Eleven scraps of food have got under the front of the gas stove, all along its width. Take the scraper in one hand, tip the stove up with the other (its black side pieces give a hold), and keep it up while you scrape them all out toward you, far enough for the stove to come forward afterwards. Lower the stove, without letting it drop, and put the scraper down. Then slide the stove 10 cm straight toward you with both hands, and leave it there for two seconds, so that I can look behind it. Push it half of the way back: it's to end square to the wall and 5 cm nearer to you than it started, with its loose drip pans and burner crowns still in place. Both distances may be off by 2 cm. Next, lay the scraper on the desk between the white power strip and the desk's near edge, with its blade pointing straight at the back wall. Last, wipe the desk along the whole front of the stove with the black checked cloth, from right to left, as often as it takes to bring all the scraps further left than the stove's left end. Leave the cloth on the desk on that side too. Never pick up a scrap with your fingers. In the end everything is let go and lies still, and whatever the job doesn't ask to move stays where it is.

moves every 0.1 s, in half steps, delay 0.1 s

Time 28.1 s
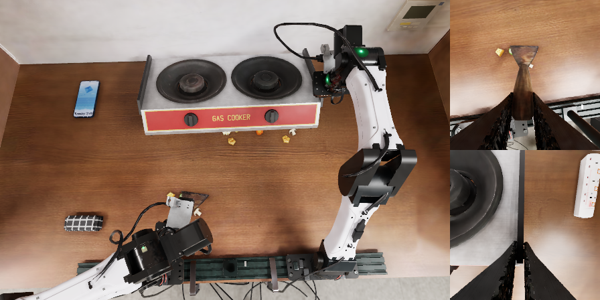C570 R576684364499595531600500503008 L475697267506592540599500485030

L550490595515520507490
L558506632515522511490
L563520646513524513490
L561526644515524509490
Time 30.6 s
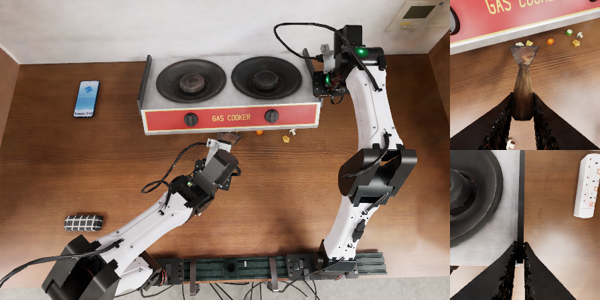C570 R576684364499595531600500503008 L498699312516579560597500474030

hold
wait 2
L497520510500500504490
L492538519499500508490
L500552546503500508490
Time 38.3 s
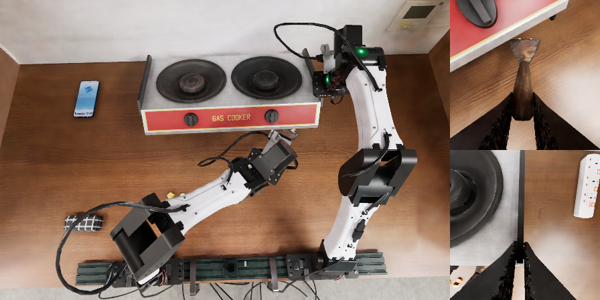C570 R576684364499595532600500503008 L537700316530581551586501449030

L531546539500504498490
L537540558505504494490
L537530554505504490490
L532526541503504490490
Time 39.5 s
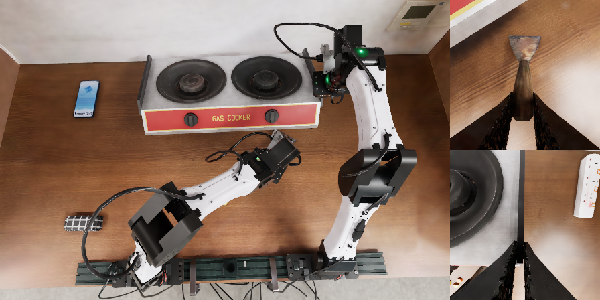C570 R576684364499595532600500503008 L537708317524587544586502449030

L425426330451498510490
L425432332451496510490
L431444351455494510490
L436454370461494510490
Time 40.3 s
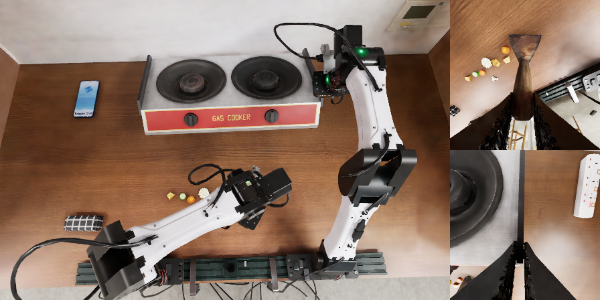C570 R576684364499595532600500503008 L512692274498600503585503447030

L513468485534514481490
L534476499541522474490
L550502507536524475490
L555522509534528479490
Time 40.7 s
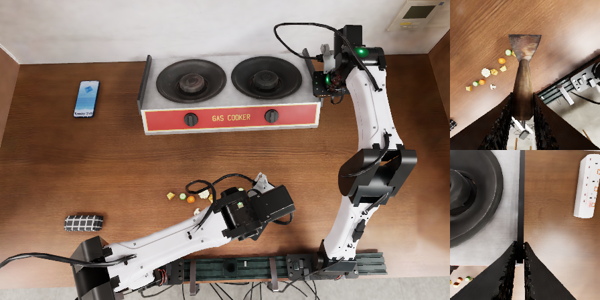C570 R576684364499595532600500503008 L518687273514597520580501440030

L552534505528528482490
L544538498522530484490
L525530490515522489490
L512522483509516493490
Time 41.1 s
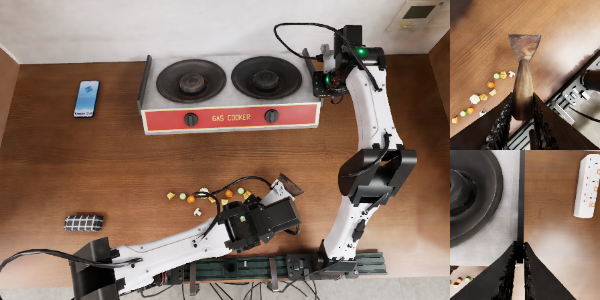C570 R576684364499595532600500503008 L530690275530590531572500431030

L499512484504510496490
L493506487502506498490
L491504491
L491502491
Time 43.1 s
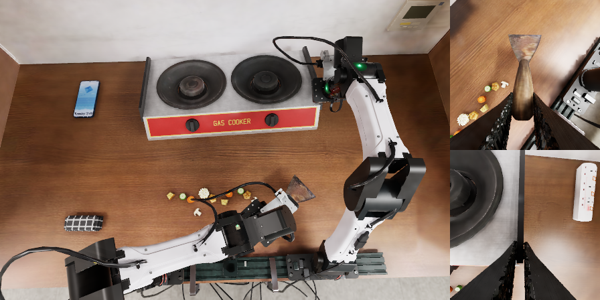C570 R576686363499591541600498505008 L536697275544583535562499422030

R496544457512502505493 L531586515507524493490
R496546457512502505493 L533588515505524494490
R495546461510502505493 L535588513503524494490
R497544466510502505493 L535588515503524492490
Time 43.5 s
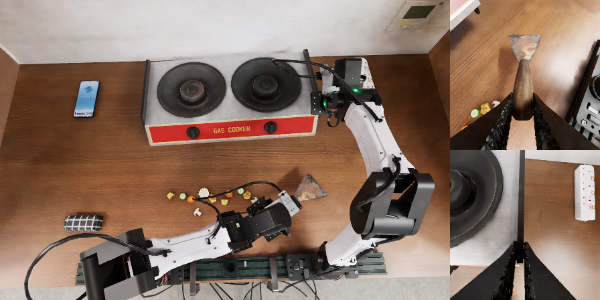C570 R576690359499587550600498505008 L542705278556575537555500417030

R497540470508500505493 L537584515503524492490
R498536474506500505493 L539582518503522492490
R498534478504500504493 L531574513501518494490
R498534478504500504493 L523568510501516494490
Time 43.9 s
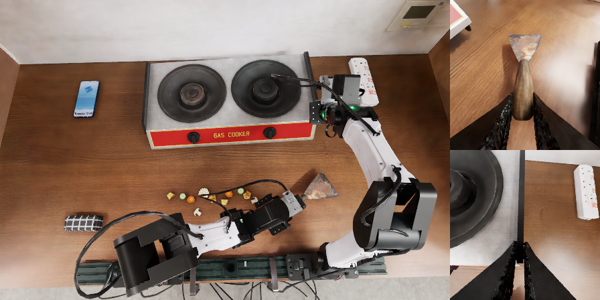C570 R576695355499582557600498504008 L551716283568564535547500411030

R498534478504500504493 L512560503498512496490
R498534480504500504493 L504558500496508500490
R497532484 L499550494496506502490
R497528488 L499542494498504500490
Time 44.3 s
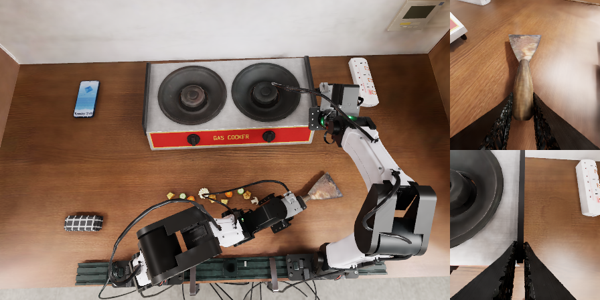C570 R576699353498581559600500503008 L555721284573559535543500410030

R499526488 L499534492
R499530486 L499532490498504502490
R497530488 L497530494498504504509
R497530488 L497528494498504504500
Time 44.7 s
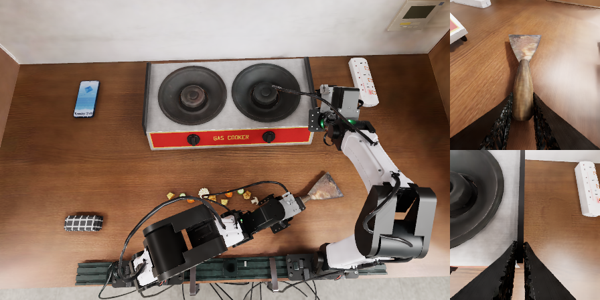C570 R576699353498579561600500503008 L555722284574557535543500410030

R497530488 L497528494495504506522
R497530488 L497528494495504506522
R497530488 L497528494495504506512
R499528488 L496526496495504506500
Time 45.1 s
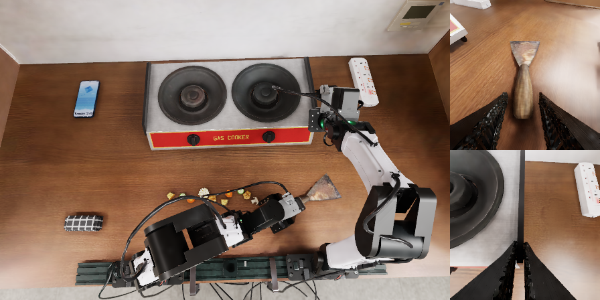C570 R576699353498578562600500503008 L555723284574557535543501410051

R499528488494498499493 L498516496
R499528488492498499493 L500506496
R497528488492498499493
R499526488492498499493
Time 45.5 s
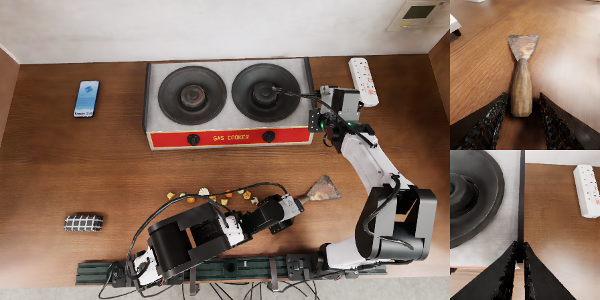C570 R576699353498577563600500503008 L555725283574558534541500409052

R499526488492498499493
R499526490492498499493
R499524490492498499493
R499524490492498499493
R499524490492498499493
R499524490492498499493
R499522490492498499493
R499522492492500499493
R499522492494500499493
R501520492494500499493
R501520492494500499493 L504482500500500498500
R501520492494500499493 L506464501502500496500
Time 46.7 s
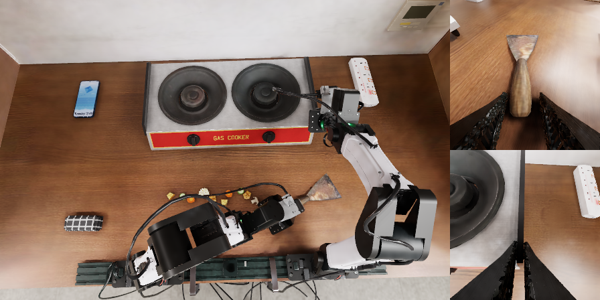C570 R576699353498577564600500503008 L555725283574558533541500409052

R501520492494500499493 L495426506503500494500
R501520492494500499493 L485390511503500490500
R501520492494500499493 L459356530505490484500
R501520492494500499493 L427348550507480485500
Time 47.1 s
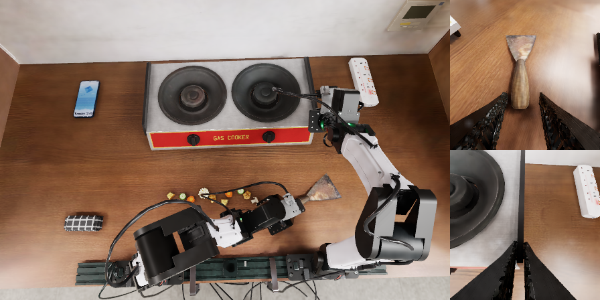C570 R576699353498577564600500503008 L553719283573561531540499408052

R499520492494500499493 L378376557503460492500
R499520492494500499493 L350404557498444496500
R501520492494500499493 L334422555496434496500
R501520492494500499493 L328428559496428496500
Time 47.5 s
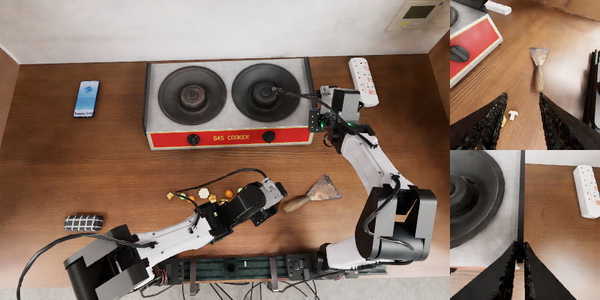C570 R576699353498577564600500503008 L534701289567562541554498416052

R501520492494500499493 L328434557496428498500
R501520492494500499493 L330438555496432500500
R501520492494500499493 L336448557496438500500
R499520492494500499493 L346450562498442500500
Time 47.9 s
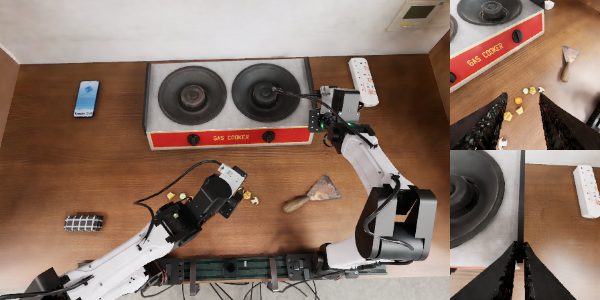C570 R576699353498577564600500503008 L506693296546569556579496439052

R499520492494500499493 L357450573500448500500
R501520492494500499493 L366448580502454498500
R501520492494500499493 L371454589502462500496
R501520492494500499493 L375466591502468502500
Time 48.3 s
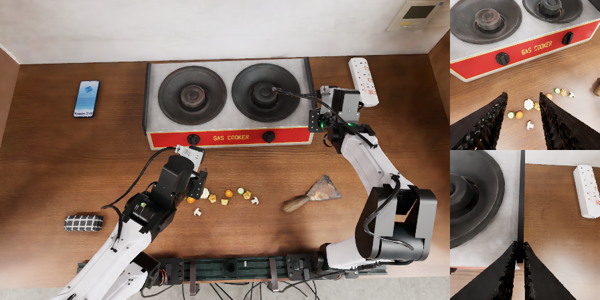C570 R576699353498577564600500503008 L480689307524574563595496468051

R501520492492500499493 L378478599502472504494
R501520492494500499493 L380484603501474506500
R499520492494500499493 L382482610503476506495
R499520492494500499493 L381480614505474507500
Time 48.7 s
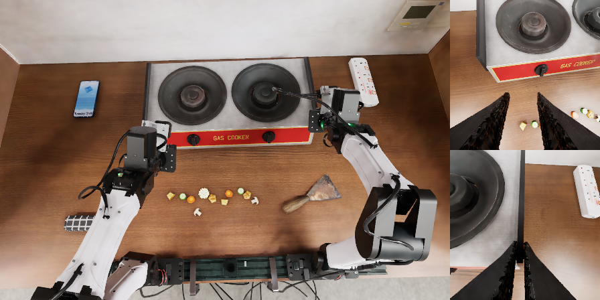C570 R576699353498577564600500503008 L459690323510578562599497488045

R501520492494500499493 L394488605505478507500
R501520492494500499493 L407498596505480507500
R501520492494500499493 L441520573508488505500
R501520492494500499493 L467538557510494505500
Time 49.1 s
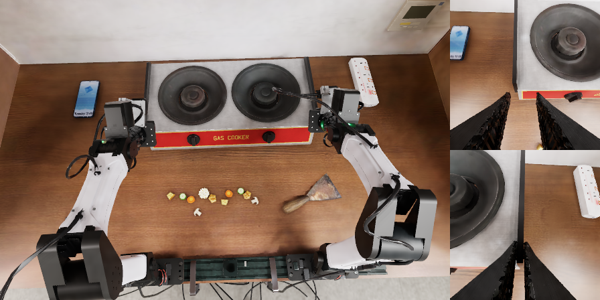C570 R576699353498577564600500503008 L444692338501579561600498501043

R501520492494500499493 L485536537508498503500
R501520492494500499493 L488534523
R501520492494500499493 L489526511
R501520492494500499493 L489520507504496502500
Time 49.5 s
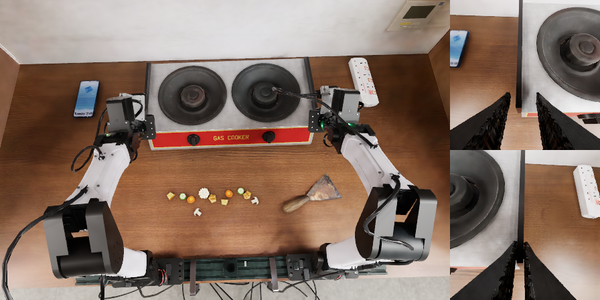C570 R576699353498577564600500503008 L441698347500577564600498502043

R501520492494500499493 L490510503504496504500
R499520492494500499493 L490506499
R499520492494500499493 L490504497
R501520492494500499493 L490504497
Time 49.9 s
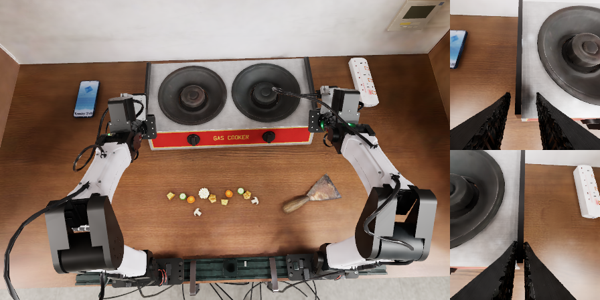C570 R576699353498577564600500503008 L441700348500576565600498502043

R501520492494500499493 L490504497
R501520492494500499493 L490504497
R501520492494500499493 L490504495
R501520492492500499493 L492500497
R501520492494500499493 L492498499
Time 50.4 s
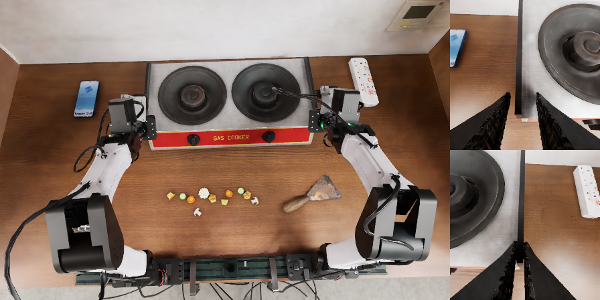C570 R576699353498577564600500503008 L441701348500576565600499502043

R501520492494500499493 L494496499
R501520492494500499493 L496496500
R501520492494500499493 L496496500
R501520492494500499493 L498494500
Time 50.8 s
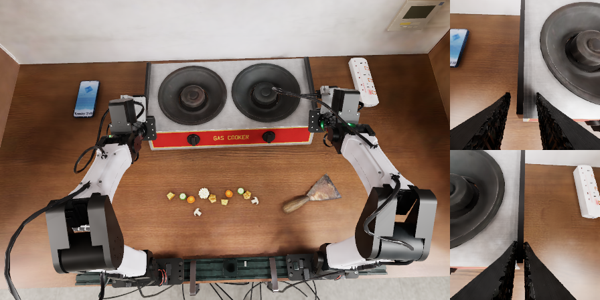C570 R576699353498577564600500503008 L440701348498576565600500503043

R499520492494500499493 L498494500
R499520492492500499493 L498494500
R501520492494500499493 L500494500
R501520492494500499493 L500496500
R501520492494500499493 L500494500
R501520492494500499493 L500496500
R501520492492500499493 L500496500
R501520492492500499493 L500496500
R501520492494500499493 L500496500
R501520492494500499493 L500496500
R501520492494500499493
R501520492494500499493
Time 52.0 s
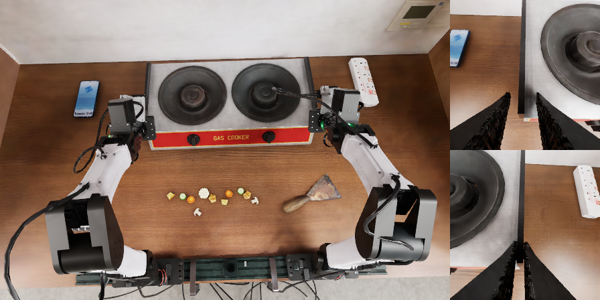C570 R576699353498577564600500503008 L440700348498576565600500503043

R501520492494500499493
R499520492494500499493
R499516494 L498500500500500500478
R501510494 L494496499500500500478
R500504496496500500493 L494494497500500500469
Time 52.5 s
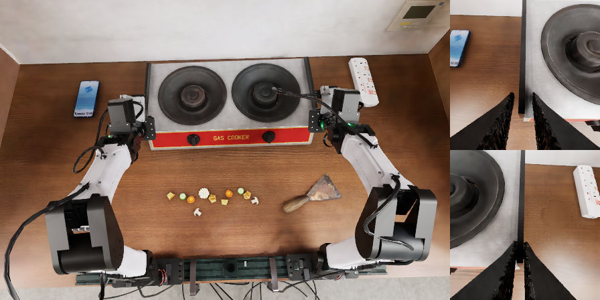C570 R576699353498577564600500503008 L440700348498576565600500503031

R502496498 L498494500500500500479
R500490500500500500493 L496496500500500500493
R500484502 L496496500500500500493
R501488490498500500493 L497504490496500502493
R502492480494500499493 L498512480494500501493
R503496466492500499493 L497518464492500501493
R503502450490500499493 L499526448488500501493
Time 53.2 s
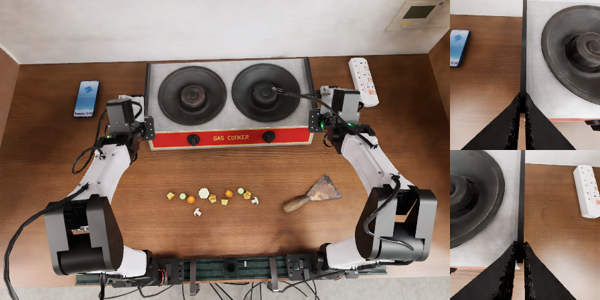C570 R576699353498577564600500503008 L439700347499576565600499503008

R503502440492502499493 L499524440488500501493
R504504438492502499493 L501524440490500501493
R504506434494502499493 L502520436490500499493
R506506432494502499493 L504522434490502499493
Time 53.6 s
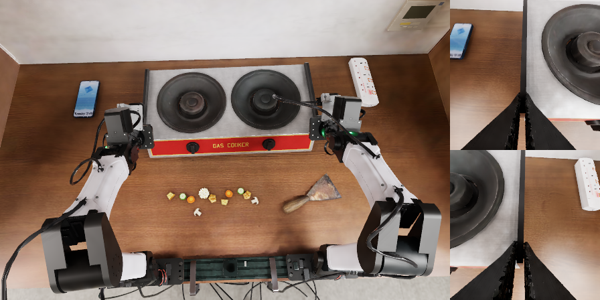C570 R576699347497578562600501504008 L439700341498576564600499504008

R507506428494502499493 L504518432492502499493
R508506432494502499493 L506518436492502499493
R507502448494502499493 L504514452492502499493
R508502455494502499493 L504510460492502499493
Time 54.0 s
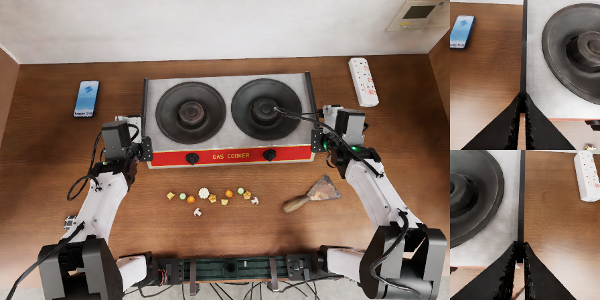C570 R576699337497578562600501504008 L439700330498577564600499505008

R508502459 L503512464492502499493
R508504459 L503512464494502501493
R507500467 L502512474
R507496470 L502512476
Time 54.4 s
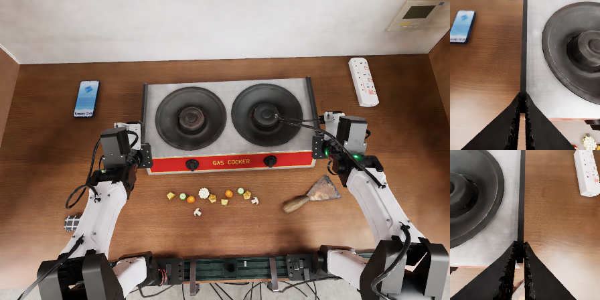C570 R576699332497578562600501504008 L439700325498577563600499505008

R507498470 L502510478
R507494468 L502506474
R507496470 L502502478
R506492474 L504504480
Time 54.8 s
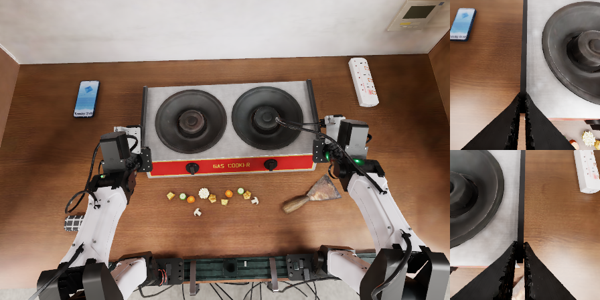C570 R576699330497579561600501504008 L439700323498578563600499505008

R506492476 L503506484
R506492482 L503506490
R505494486 L503506492
R505494488 L502506496
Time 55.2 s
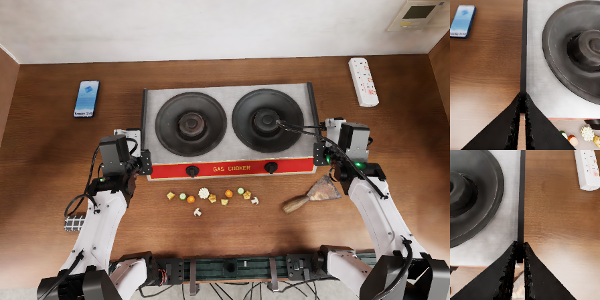C570 R576699327497579561600501504008 L439700321498578562600499505008

R505494488 L502508496
R500500500500500500493 L500500500500500500493
hold
hold
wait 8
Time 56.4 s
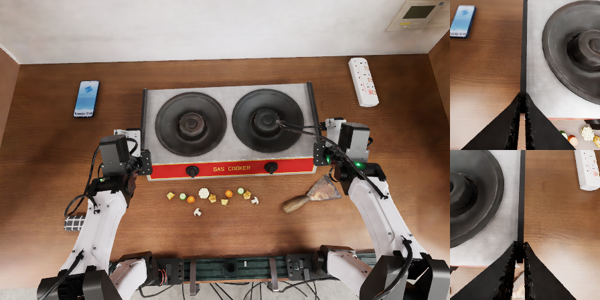C570 R576699327497579561600501504008 L439700321498578562600499505008

hold
hold
hold
hold
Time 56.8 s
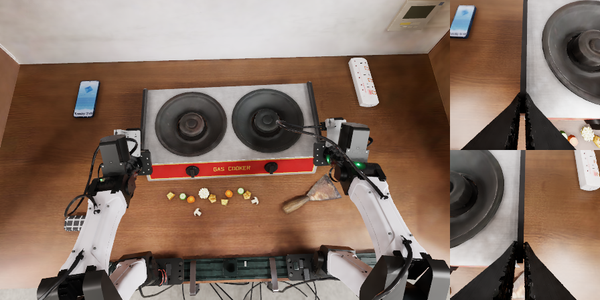C570 R576699327497579561600501504008 L439700321498578562600499505008

hold
hold
hold
hold
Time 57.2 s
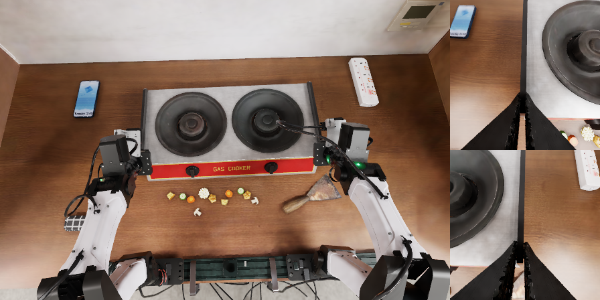C570 R576699327497579561600501504008 L439700321498578562600499505008

hold
hold
hold
hold
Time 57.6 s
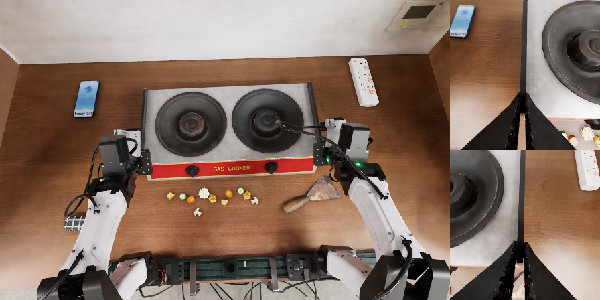C570 R576699327497579561600501504008 L439700321498578562600499505008

hold
hold
hold
hold
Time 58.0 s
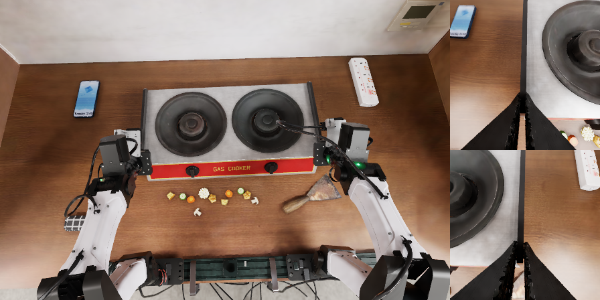C570 R576699327497579561600501504008 L439700321498578562600499505008

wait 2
R499490508504500500493 L501490508504500500493
R499482514508500501493 L501482514508502501493
R498476518510498501493 L500474520510502501493
R498468524512498501493 L501466528514502501493
R497468530512498501493 L499466534514502501493
R497470536512498501493 L499468538514502501493
R496470544512498501493 L498468548514502501493
R497470552512500501493 L499468556514502501493
R497466560512500501493 L498466566514502501493
R496466564512500499493 L498462570512502501493
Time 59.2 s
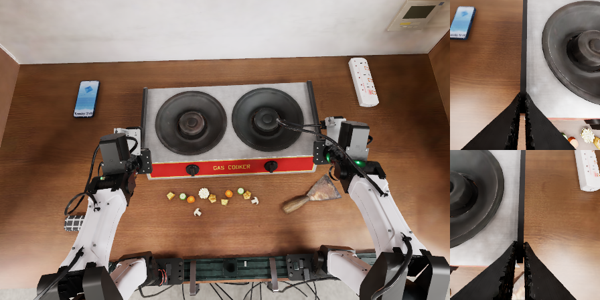C570 R576699329497579561600501504008 L439700322498578563600499504008

R498464566512500499493 L497458572512502501493
R500460568512502499492 L497460574514500501493
R500458570514502499492 L499464572514500501493
R500458568514502497492 L500464570514500501493
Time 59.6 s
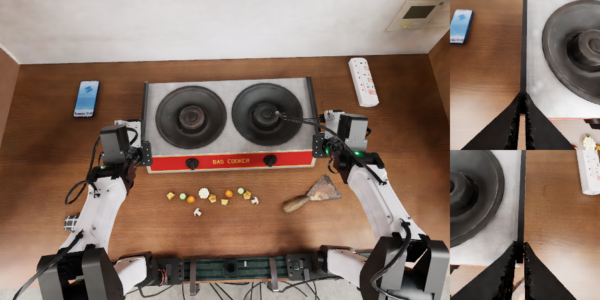C570 R576699333496580560600502504008 L439700328498579562600499504008

R501456560514502497492 L500460564516500501493
R501452558516502497492 L501460560516500501493
R501448556516502497492 L499462558514500501493
R501452558516502497492 L498462562514500501493
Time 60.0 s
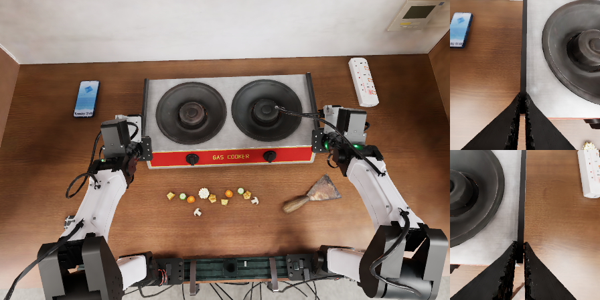C570 R576699337496581559600502504008 L439700331499579562600499503008

R501452554516502497492 L499462556516500501493
R501448556516502497492 L501462554516500501493
R501448558516502497492 L501464556516500501493
R501450556518502496492 L501464556516500501493
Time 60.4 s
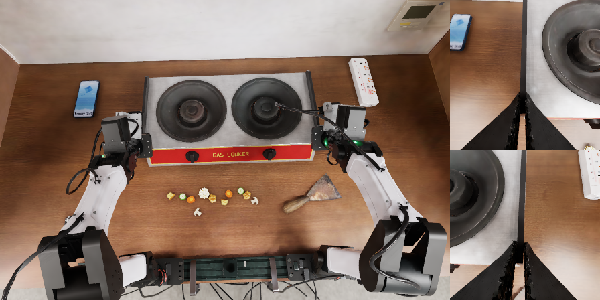C570 R576699339496581558600502504008 L439700333499579562600499503008

R501450552518502496492 L499464550514500501493
R502452546518502496492 L500460546514500501493
R502448546518502496492 L500460546514500501493
R502448546518502498492 L500456544516500501493
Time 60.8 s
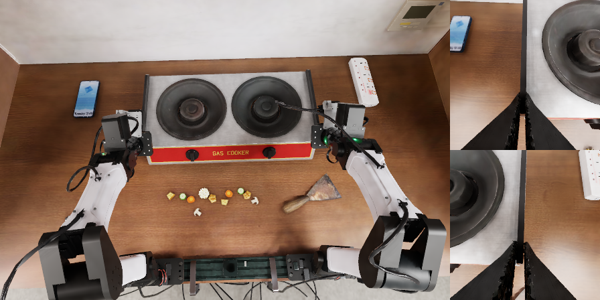C570 R576699339496581558600502504008 L439700335499579562600499503008

R500500500500500500492 L500500500500500500493
hold
hold
R498498504
R496498504
R498498502
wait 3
R500498502500500500514 L500498502500500500514
R500498502500500500512 L500498502500500500512
R500498502502500500508 L500498502502500500509
R510498505
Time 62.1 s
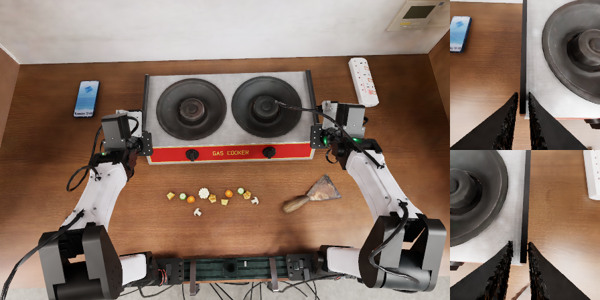C570 R574699339493581558600505506020 L439700335499579562600499503019

R510498503501504494500
R510498503501504494500
R510498503500504496518 L500500500500500500519
R508498503500504496518 L500500500500500500519
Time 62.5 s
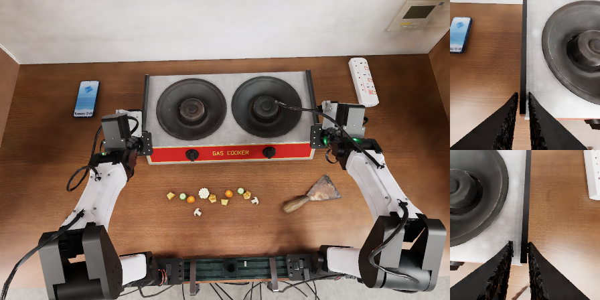C570 R574699339493581558600505506019 L439700335499578562600499503019

R508498503500502496509 L500500500500500500509
R506498503
R504498502
R502498502
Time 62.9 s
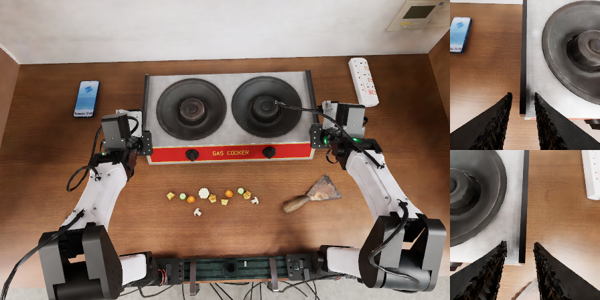C570 R575699339494581558600504505037 L439700335499578562600499503037

R502496504
R500496504502500500500 L500498502
R500482500 L500486496502500500500
R501472494504500500500 L501474492
